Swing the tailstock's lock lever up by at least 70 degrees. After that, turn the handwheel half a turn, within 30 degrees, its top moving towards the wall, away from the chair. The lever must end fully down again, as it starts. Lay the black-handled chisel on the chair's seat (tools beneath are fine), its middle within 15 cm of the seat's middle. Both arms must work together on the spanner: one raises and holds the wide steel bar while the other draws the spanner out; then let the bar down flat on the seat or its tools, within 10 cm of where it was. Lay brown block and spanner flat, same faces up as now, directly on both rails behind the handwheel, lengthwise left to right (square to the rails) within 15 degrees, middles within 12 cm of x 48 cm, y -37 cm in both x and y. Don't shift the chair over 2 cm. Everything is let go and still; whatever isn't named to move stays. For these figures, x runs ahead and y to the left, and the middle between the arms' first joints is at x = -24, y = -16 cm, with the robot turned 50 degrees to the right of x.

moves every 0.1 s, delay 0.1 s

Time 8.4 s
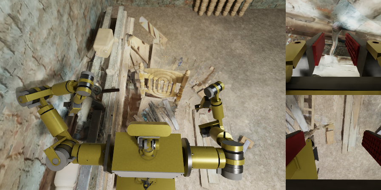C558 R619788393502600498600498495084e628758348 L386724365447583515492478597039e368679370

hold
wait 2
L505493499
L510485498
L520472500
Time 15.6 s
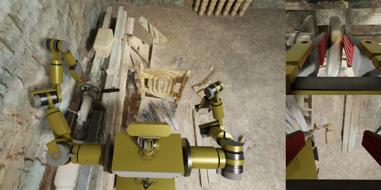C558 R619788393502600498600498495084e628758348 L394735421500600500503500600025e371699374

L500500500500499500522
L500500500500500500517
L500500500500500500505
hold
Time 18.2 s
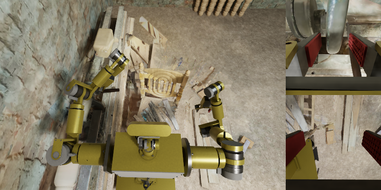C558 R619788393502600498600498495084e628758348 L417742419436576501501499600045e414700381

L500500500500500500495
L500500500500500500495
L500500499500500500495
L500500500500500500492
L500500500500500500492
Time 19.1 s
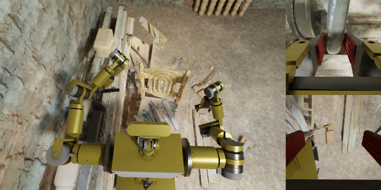C558 R619788393502600498600498495084e628758348 L417742418436576501501500600025e414700381

L500500500500500500492
L500500500500500500495
L500500500500500500495
L500500500500500500506
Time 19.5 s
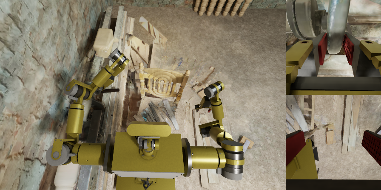C558 R619788393502600498600498495084e628758348 L417742418436576501501500600025e414700381

hold
hold
hold
L498496500500500497500
L496492500500500493500
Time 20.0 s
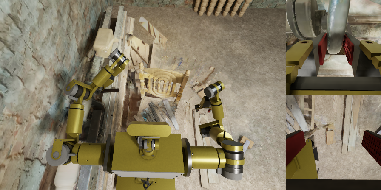C558 R619788393502600498600498495084e628758348 L417742418436577501501500600025e413700381

L494489500500500491500
L492487500500500490500
L490487500500499490500
L489488500500499490500
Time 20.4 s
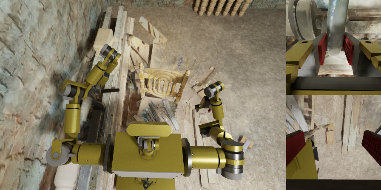C558 R619788393502600498600498495084e628758348 L415738418447585500502501600025e406698382

L488489500500499490500
L487491500501499490500
L486493500501499490500
L486493500500500489500
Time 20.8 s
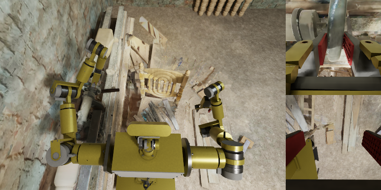C558 R619788393502600498600498495084e628758348 L409734419462593500502501600025e395696381

L485495500500499489500
L484497500500499490500
L483499500500499490500
L484500500500499490500
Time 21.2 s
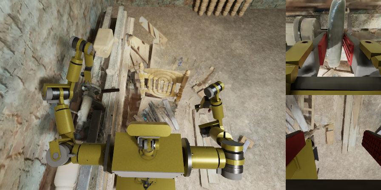C558 R619788393502600498600498495084e628758348 L403732419478597500503501600025e385696378

L484502500500499490500
L484503500500499490500e471502490
L485505499500499490500e471503489
L484506499500499490500
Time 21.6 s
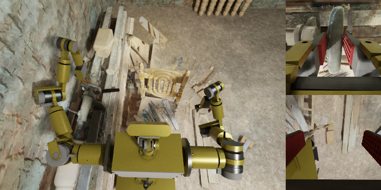C558 R619788393502600498600498495084e628758348 L397733419493600500504501600025e375697375

L487506500500498491500
L490505499500498493500
L494503499500499497500
L498502500
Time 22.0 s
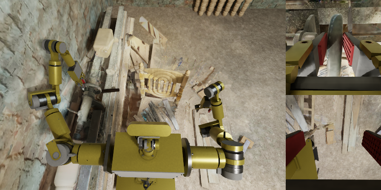C558 R619788393502600498600498495084e628758348 L393735419502600500504500600025e369700373

L500500500
hold
L499500500500499500521
L499501500500499500521
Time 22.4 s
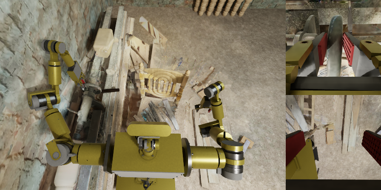C558 R619788393502600498600498495084e628758348 L393735419502600500502500600028e369700373

L500500500500500500517
L500500500500500500505
hold
hold
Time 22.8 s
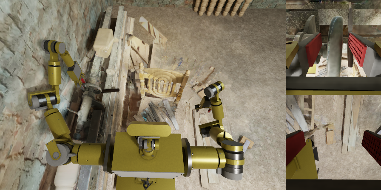C558 R619788393502600498600498495084e628758348 L393735419502600500502500600044e369699373

hold
L500490500
L500481500
L504466491
L507455482
L515459466
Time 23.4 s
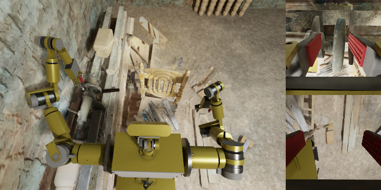C558 R619788393502600498600498495084e628758348 L393723415502600499501501600044e370693373

L521466452
L519472449501500503500e489479491
L515475450502498506500
L504481451504495512500
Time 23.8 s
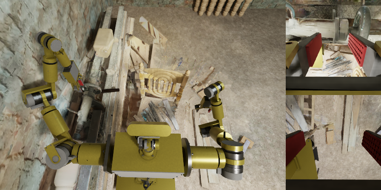C558 R619788393502600498600498495084e628758348 L402710393498600500498500600044e369683371

L497486453505493517500
L490492456506491523500
L486495457507489527500
L485496461506490525496
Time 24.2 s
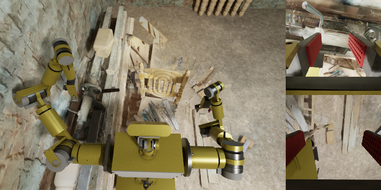C558 R619788393502600498600498495084e628758348 L399707376472596506486490599044e369671367

L486497466506491523500
L491498477504494516500
L495498487502497510500
L497499494501499504500
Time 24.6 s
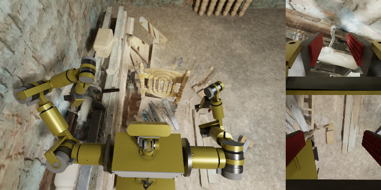C558 R619788393502600498600498495084e628758348 L394705363444583507479477595041e376662367

hold
hold
hold
L497506500
L494512500500499500500
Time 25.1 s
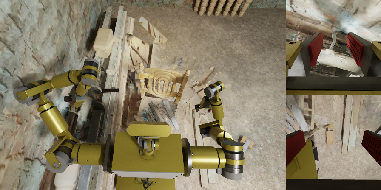C558 R619788393502600498600498495084e628758348 L393706363443582508480476595041e376662367

L489518501
L486522501501499500500e488524505
L487521501e489524505
L489519501
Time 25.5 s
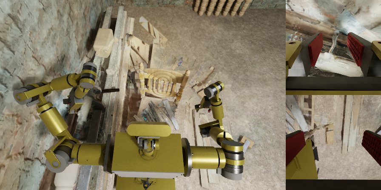C558 R619788393502600498600498495084e628758348 L388714363443582508478475594041e371668368

L491514501
L493511501
L496506500500499500495
L498501500500499500495
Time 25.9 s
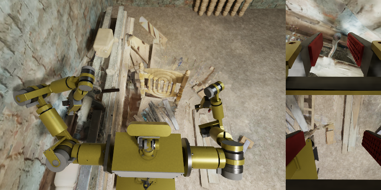C558 R619788393502600498600498495084e628758348 L385718364443582508478475594040e368673368

L500500500500500500492
L500500500500500500492
L500500500500500500492
L500500500500500500492
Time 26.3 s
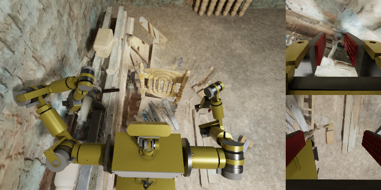C558 R619788393502600498600498495084e628758348 L385719364443582508478475594028e368673368

L500500500500500500492
L500500500500500500492
L500500500500500500492
L500500500500500500492
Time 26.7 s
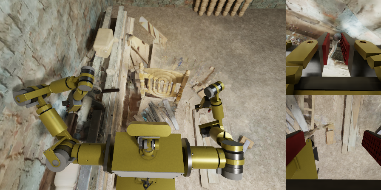C558 R619788393502600498600498495084e628758348 L385719364443582508478475594016e368673368

L500500500500500500493
L500500500500500500495
L500500500500500500495
L500500500500500500495
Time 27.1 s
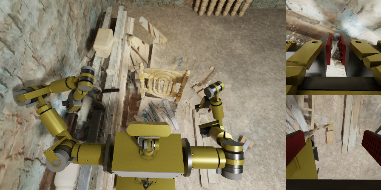C558 R619788393502600498600498495084e628758348 L385719364443582508478475594011e368673368

L500500500500500500506
hold
hold
hold
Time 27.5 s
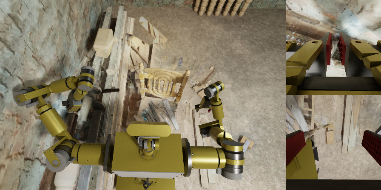C558 R619788393502600498600498495084e628758348 L385719364443582508478475594011e367673367

L500501497504493499500
L499502493508486499500
L498503491511480499500
L499503489513477498500e498501499
L498505487513476499500e499505501
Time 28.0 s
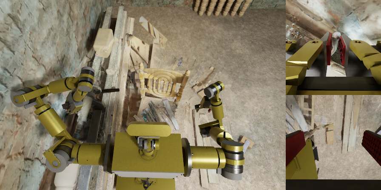C558 R619788393502600498600498495084e628758348 L385720360443582505452462579010e365671366

L498507486513476499500
L497510484512476499500
L496512483511477499500e493506498
L494515484509480500500e494515502
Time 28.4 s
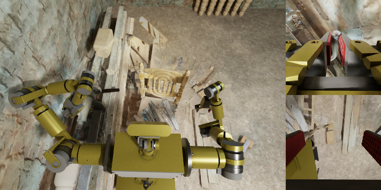C558 R619788393502600498600498495084e628758348 L384724355443582501430451552011e363671365

L495518485506483500500
L494519487504485500500
L493520489503486500500
L494521492502488500500e493531504
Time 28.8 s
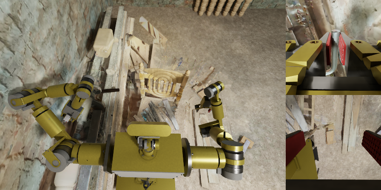C558 R619788393502600498600498495084e628758348 L381732349444583494419447526012e359678364

L494522494501490500500e494534504
L495517497500493500500
L496512498500494500500
L498509499500496500500e501523504
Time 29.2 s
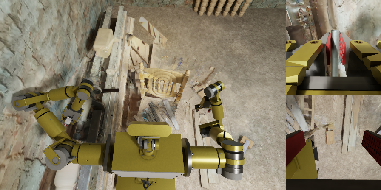C558 R619788393502600498600498495084e628758348 L379739348445583488417447517011e357689365

L498507500500497500500e504526506
L500506499
L500502499
hold
